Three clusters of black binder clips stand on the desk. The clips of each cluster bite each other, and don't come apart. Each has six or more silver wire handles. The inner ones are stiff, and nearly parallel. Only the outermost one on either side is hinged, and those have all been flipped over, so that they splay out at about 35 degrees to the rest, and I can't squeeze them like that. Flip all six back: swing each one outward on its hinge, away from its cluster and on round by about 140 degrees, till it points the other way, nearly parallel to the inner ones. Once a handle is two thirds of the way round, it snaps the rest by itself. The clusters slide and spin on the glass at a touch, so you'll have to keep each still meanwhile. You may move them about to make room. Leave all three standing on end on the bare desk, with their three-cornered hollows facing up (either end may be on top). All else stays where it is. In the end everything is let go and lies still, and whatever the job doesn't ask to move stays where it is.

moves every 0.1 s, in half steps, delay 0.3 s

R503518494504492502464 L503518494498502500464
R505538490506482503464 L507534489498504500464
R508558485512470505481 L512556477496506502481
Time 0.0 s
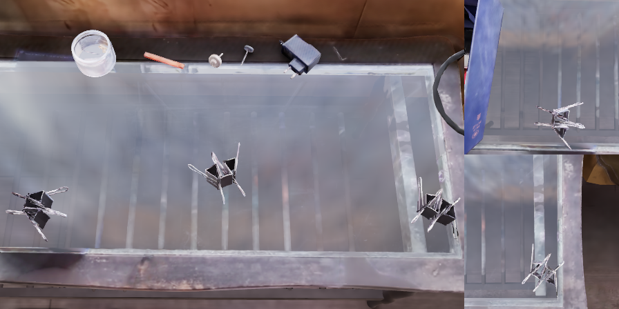C567 R587645326500589545600501499098 L409645325501590544600498501098

R505560486521460506500 L517560474500508502500
R500538496524462504500 L512538479504508502500
R496536502528456505500 L514540485504510502500
R495542506530452505500 L513546487504512504500
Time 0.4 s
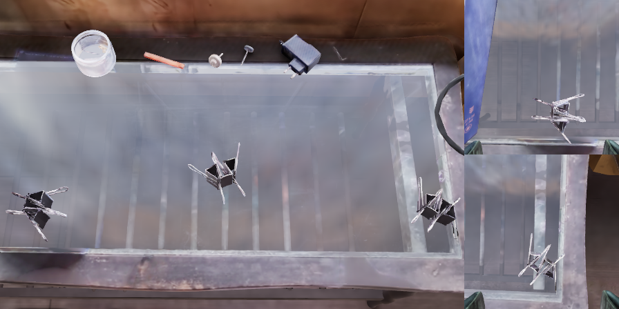C567 R590656321494590543600504505063 L410655322502592539600497501063

R496538504525460507500 L513544487502510502500
R494542501525456507500 L514546485502512502500
R494544503530452505500 L511548489504512504500
R494538501526458505500 L513544489504510502500
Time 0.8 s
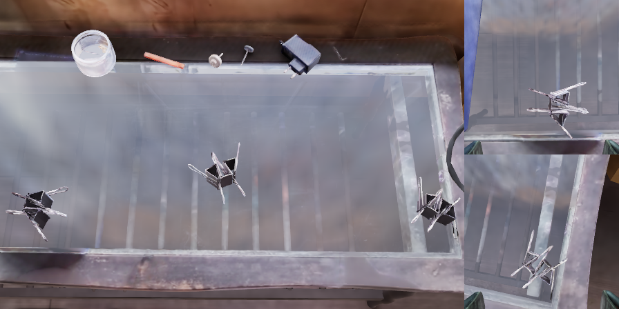C567 R592667318483587547598508521063 L412664318503593536600497497063

R492544499528456505500 L513548487502510502500
R492548501529452507500 L511552489504510502500
R494546499523460508500 L511544489504510502500
R492552499523456508500 L511548489502512502500
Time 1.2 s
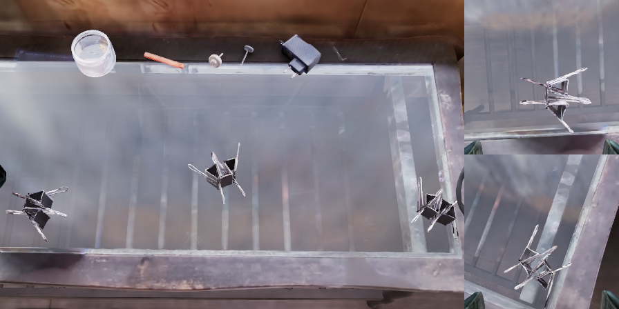C567 R592675317473582550592508538063 L414673316504594535600498494063

R492550499527454509500 L513550493504512502500
R492544497523460508500 L511546493502510502500
R490544495523464508500 L511544491502510502500
R490534499523466506500 L508534497504510502500
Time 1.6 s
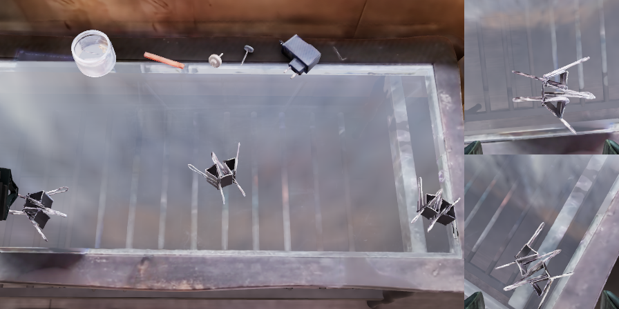C567 R594686316461578549584508554063 L415683313505594533600498490063

R490534497521470508500 L509534495504510502500
R490530497517472510500 L507530495504508502500
R488516497515480510500 L506520499504506502500
R486510499513484509500 L504514500504506502500
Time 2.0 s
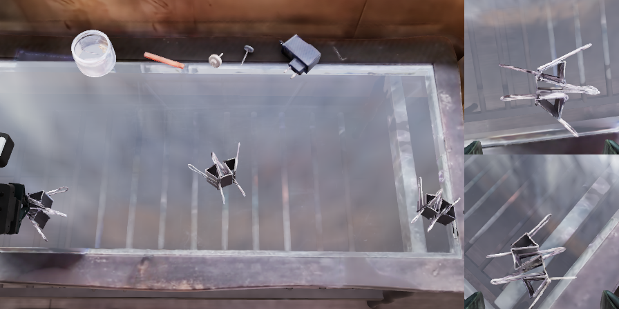C567 R595694315452574547574505567063 L417691311506595531599498487063

R486508499513486509500 L504512500504506502500
R486510497509488511500 L504514496
R486512495509490513500 L505514494500506500500
R486510495507490513500 L505514494
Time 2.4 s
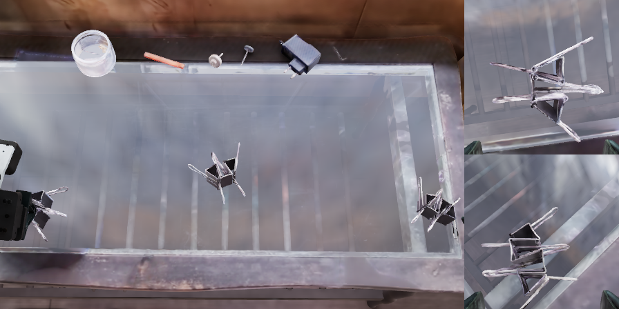C567 R595698315448572546567502574063 L417694311506595532599499485063

R484510494507490513500 L504514496
R484504496507494513500 L507512495
R486498499505496513500 L504506496
R484494498505500513500 L504500496
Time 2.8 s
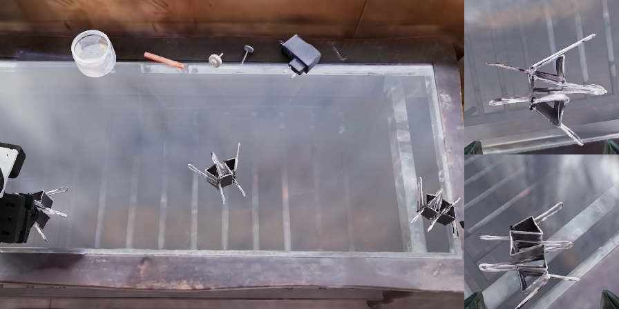C567 R595701314445570544563501578063 L417697310506595531599499484063

R484492498503500512500 L504500496
R484490498503500512500 L504500496
R484490498501502512500 L505500494
R486492497501502512500 L504500496
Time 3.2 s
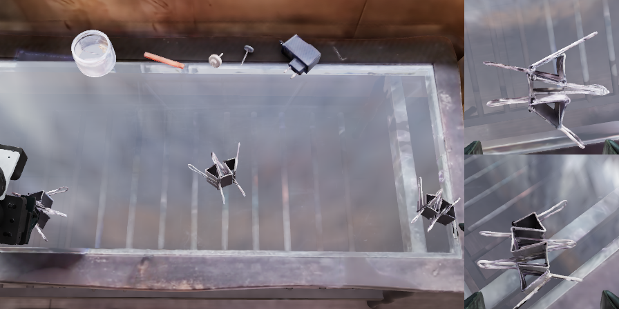C567 R595702314444570544562499579063 L417698310506595532599499484063

R488494495499502510500 L504500496
R490498495497500508500 L504500496
R494498495 L504500496
R496500498 L504500498
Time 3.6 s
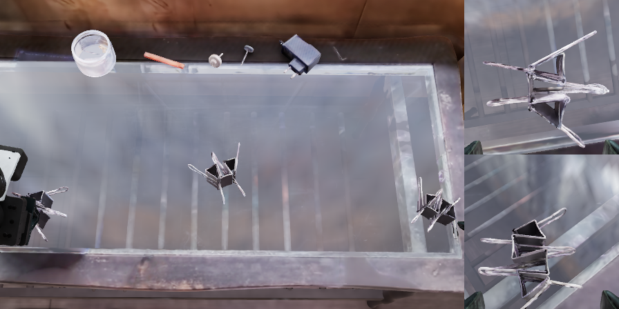C567 R594701314442567546562500578063 L417698310506595532599500483063

hold
hold
hold
hold
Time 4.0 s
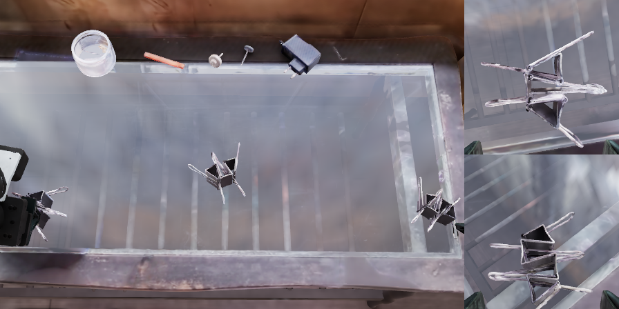C567 R593701314440566545562503579063 L418697310506594532598499482063

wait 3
R493516507504502502500 L503518512
R485528513506504505500 L504532522
R478536514507506507500 L505542529
R480534518507504507500 L501536532502498502500
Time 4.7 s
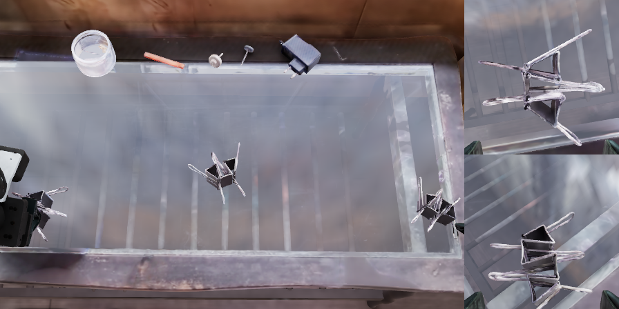C567 R593701314440566545562502578063 L418698310507595532598499482063

R488526521510506505500 L499524534506498503500
R496516520508506503500 L497514530508498503500
R496514520508504503500 L493512525508496503500
R496512520508502503500 L494512523508496503500
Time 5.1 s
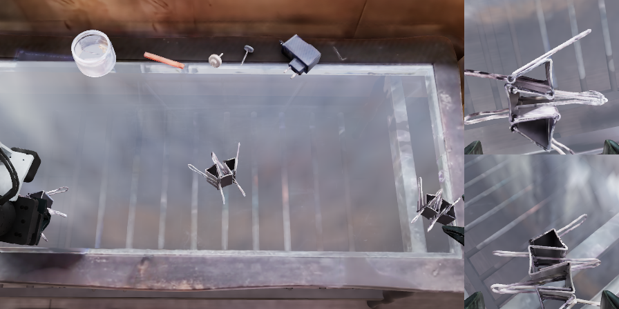C567 R589706314438563547563503578063 L420704312508595529598498480063

R492516517508502505500 L494516523506496503500
R490516515508502505500 L496516522506496503500
R493512511506502505500 L494514516
R495508510 L495510508502496502500
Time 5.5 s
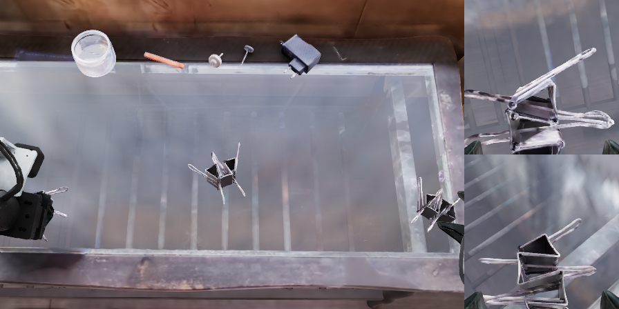C567 R589708316438561549563502577063 L420706314508595531598498480063

R495504506 L493508505
R496504504 L493506505
R496502504 L493504505
R496502504 L493504505
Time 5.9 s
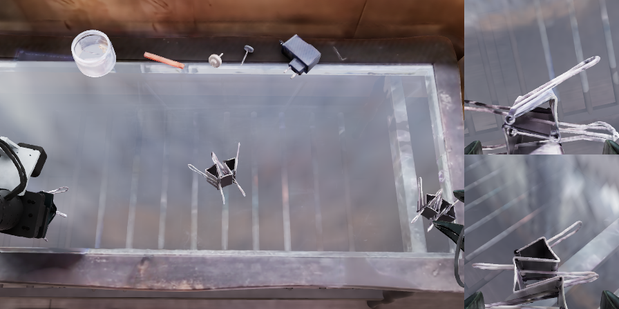C567 R588710317437559551564501577063 L420708315508595531598498480063

R496502504 L493504505
R498502504 L494504503
L494502503
L496500502
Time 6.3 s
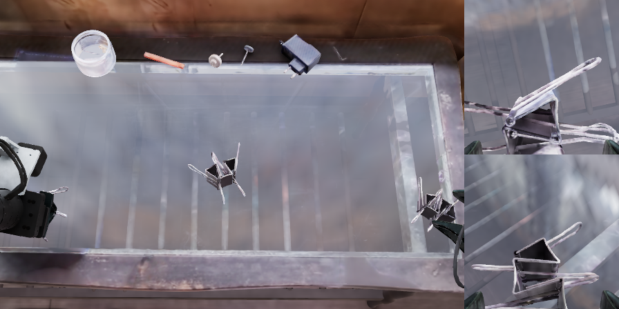C567 R588710317437559551564501577063 L420708316508595531598498480063

hold
hold
hold
hold
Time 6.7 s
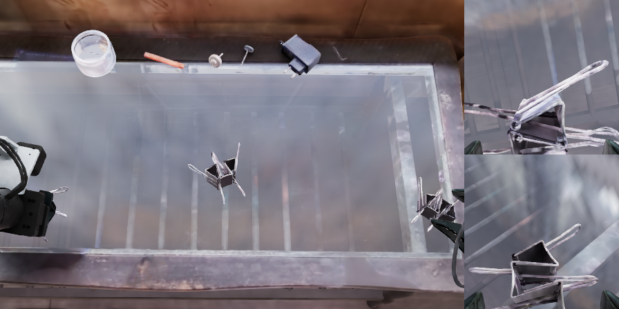C567 R588710318437558552564501577063 L419708316507595532598499481063

R498500498498500502460 L500500500500500500460
R498500498498500502460 L500500500500500500460
R498500498498500502474 L500500500500500500474
R500500498498500500490 L500500500500500500490
R500500498498500500490 L502500500500500500490
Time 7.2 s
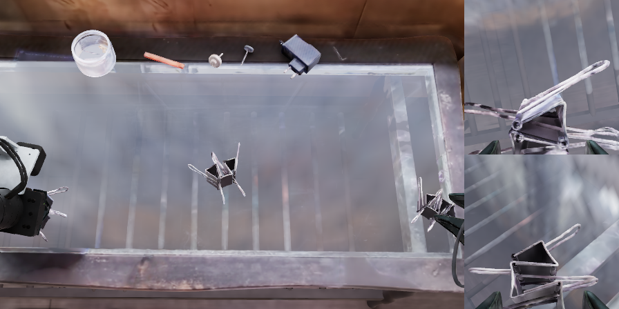C567 R588710318437558551564502577028 L419708316507595532598499481028

R500500498498500500491 L500500500500500500490
R494486499498496500490 L504486500500506500490
R488472501500494500490 L508470503500512500490
R471464505500486498490 L521464506500528500490
R463460512502478496490 L533458511502542500490
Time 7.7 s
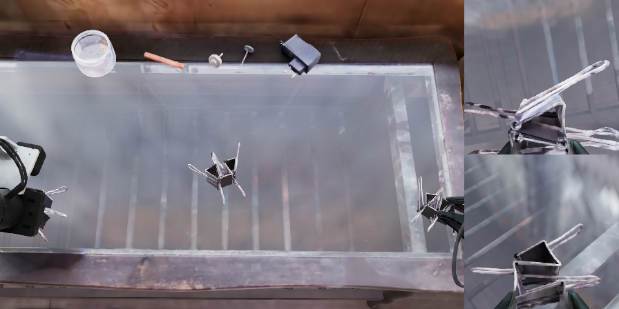C567 R587710317436558551564502577027 L419708316507595532598499481028

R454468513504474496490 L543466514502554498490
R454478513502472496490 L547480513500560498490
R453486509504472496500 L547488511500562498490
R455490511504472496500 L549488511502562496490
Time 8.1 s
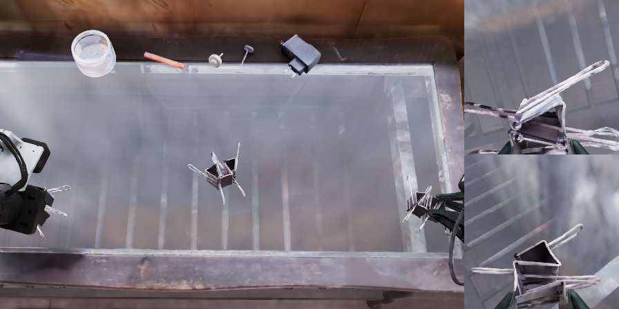C567 R580706318431558543555504583018 L422704317510595530595500468028

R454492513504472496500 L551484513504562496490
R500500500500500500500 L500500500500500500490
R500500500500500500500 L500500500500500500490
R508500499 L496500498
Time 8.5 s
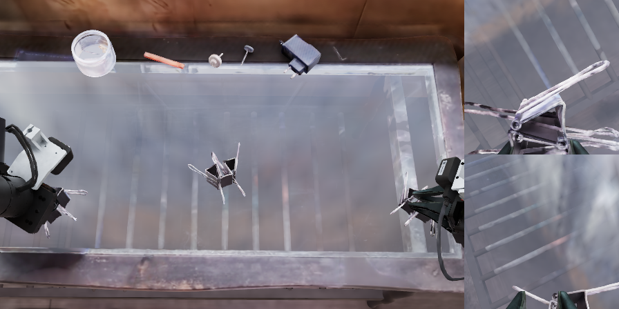C567 R571705319425558531541505591017 L427705318517596524582500443028

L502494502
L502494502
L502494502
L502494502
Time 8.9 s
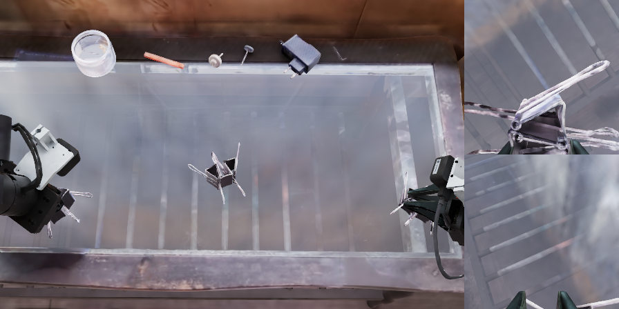C567 R571705319425558531542505591017 L428706318517596523582499443028

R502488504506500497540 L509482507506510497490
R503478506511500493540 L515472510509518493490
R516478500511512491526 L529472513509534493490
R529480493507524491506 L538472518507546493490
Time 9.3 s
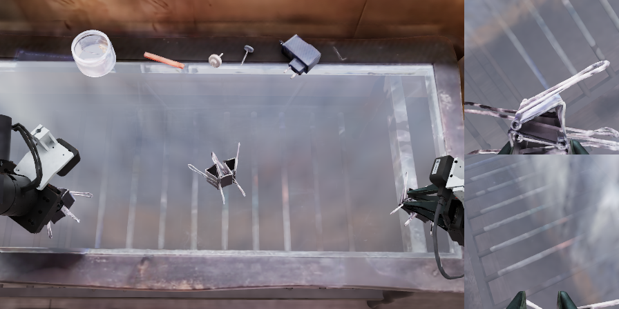C567 R571705319425558531542505591036 L428706318517596523582499443028

R538490486503534492500 L546478519507554495490
R548498487499540492500 L549488513503558494490
R549502489499542490500 L552492507501562494490
R551502489497542488500 L550490507501562494490
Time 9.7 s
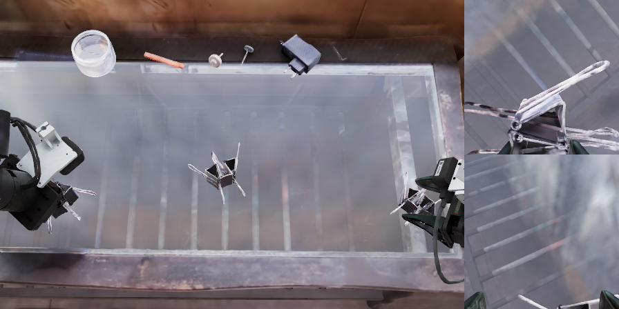C567 R573702318429558539549501587062 L431703320521595523572500431028

R553502489497544486500 L551488509501562494490
R555504490497544486500 L551488509501562494490
R541510494495532491500 L552490507499562494490
R528516499492518495500 L550492503499562494490
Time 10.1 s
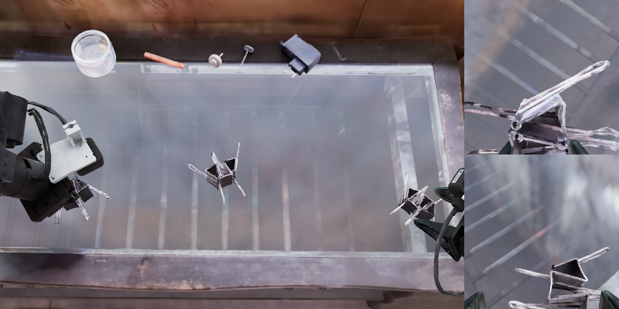C567 R579702315440560552566501575062 L437703322527595516550501413028

R520516502494510497500 L550496501499562494490
R518514502496506496500 L546500499497558494490
R516510504499506494500 L537500496497544494490
R516508504499504492500 L531502493497536494490
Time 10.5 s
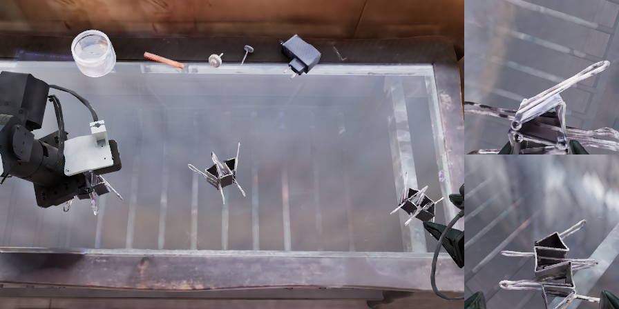C567 R582702313446562557574503567062 L443703325530595508523501403028

R516508502501504492500 L525504490497528494490
R514508501501504492500 L525506492495526493490
R512506501501504494500 L523506494495522491490
R508504501 L521506496497516492490
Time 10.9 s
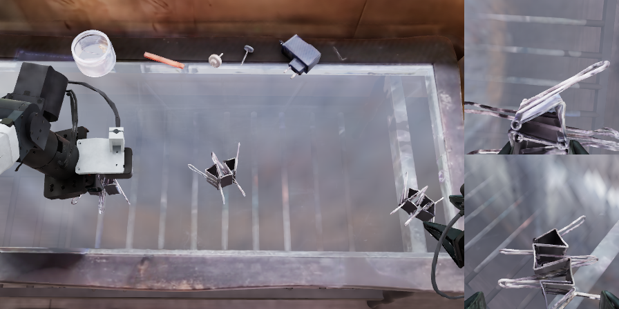C567 R582703314447563557574503567062 L446705326530595502504501400028

R506500503 L517508496497510492490
L517508496497506492490
L515506493495506493490
L513506491495504493490
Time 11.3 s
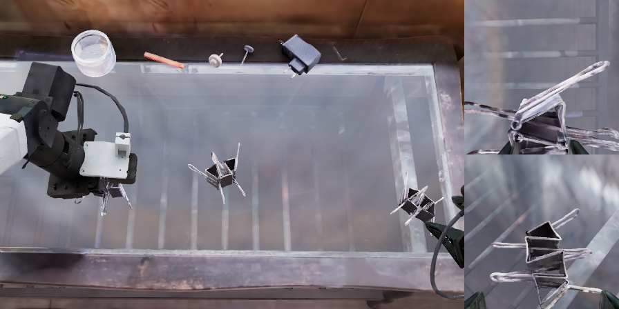C567 R584704314449564557576502565062 L448707326531595500497501400028

L513504489495504493490
L513502489495504493490
L513502487495504493490
L511502487493504493490
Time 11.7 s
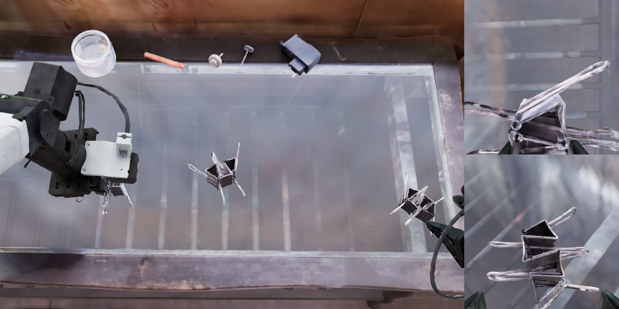C567 R584704314449564558576501565062 L448707327531595500497501400028

L509502487495504493490
L507502489494502495490
L503500490
L501502492
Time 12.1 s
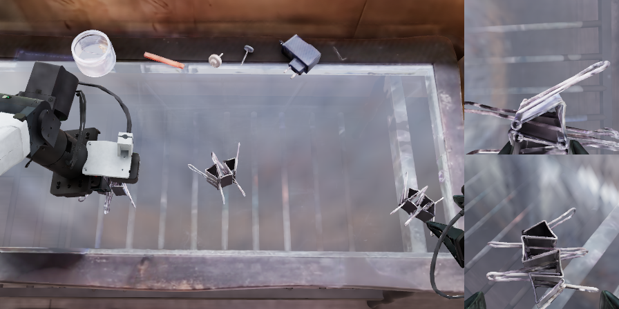C567 R584704314449564558576501565062 L449707326533594499495501400028

L499502494
L498502496
hold
hold
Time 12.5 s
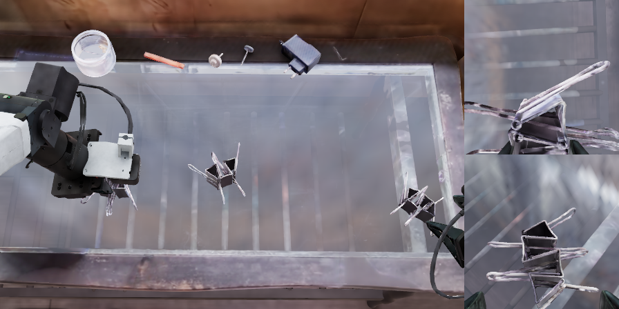C567 R584704314449564558576501565062 L450707326534594498495500400028

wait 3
R489508513504496504500 L500502500
R480516522505494507500 L500504500
R477520530507494507500 L500504500
R477518532509494509500 L500504502
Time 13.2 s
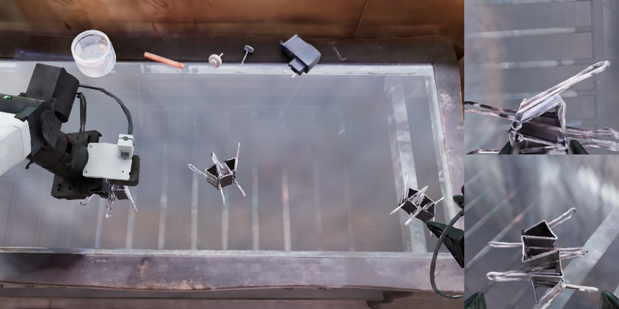C567 R584704314450564558576501565062 L449707325534594497495499400028

R485510533511496507500 L500504504
R491504527512498505500 L499502506
R493502525512498503500 L501500508
R494504523514498505500 L501500508
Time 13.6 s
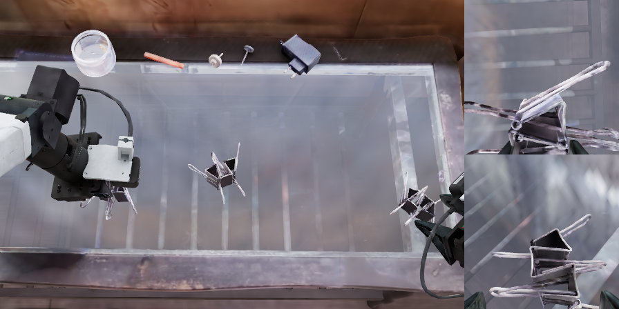C567 R580708316445562556574504567062 L449708324534594496495498400028

R492506523514498505500 L501500508
R492508521512498505500 L501500508
R492504517510498505500 L499500506
R495502514506498505500
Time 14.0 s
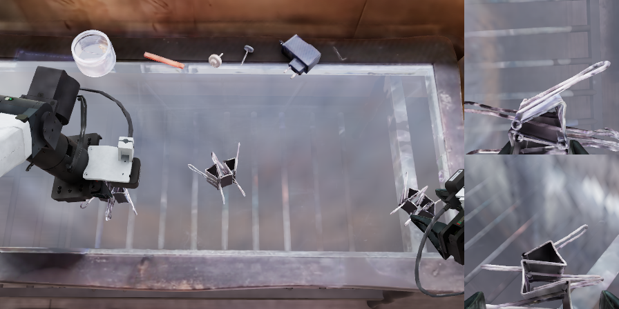C567 R579709318445559559574502567062 L449708325534594496495498400028

R495500510506498505500
R493498507504496504500
R493498505504496504500
R493498505504496504500
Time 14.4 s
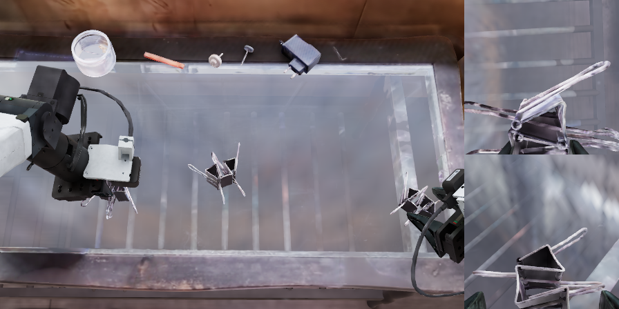C567 R579710320445558560574501567062 L449708325534594497495499400028

R493498505504496504500
R495498506
R497496506
R502496504
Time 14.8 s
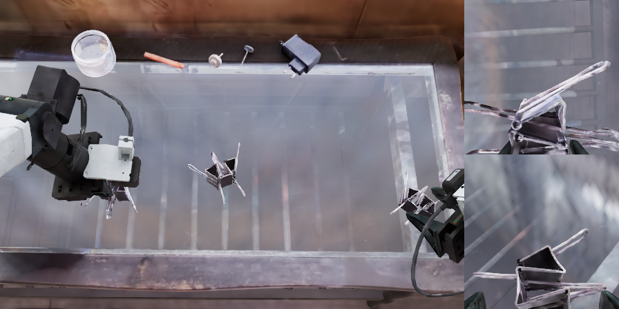C567 R578711320443557560574503567062 L449708325534594497495499400028

R502498504
R502498502
R504498502
hold
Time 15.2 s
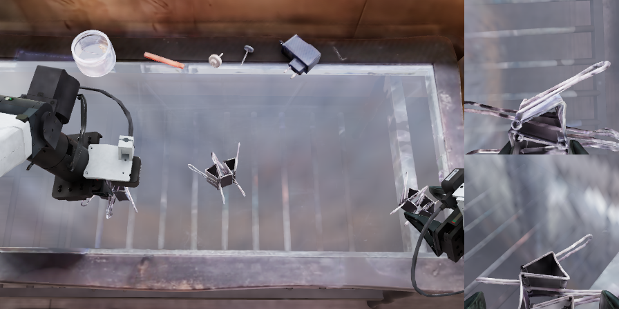C567 R578710320442556560573503568062 L449708325534594497495499400028

hold
hold
hold
hold
hold
